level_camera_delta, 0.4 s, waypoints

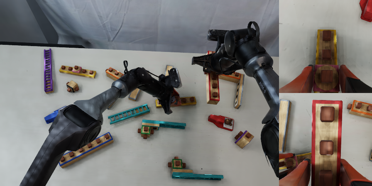R 245 569 470, 2 93 36, 99 2 -12, 31. L 144 724 453, 70 71 7, 10 1 -100, 30. Camera 758, 0 83 55, 100 0 0

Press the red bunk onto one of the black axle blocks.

R500500500500500500469 L500500500500500500515
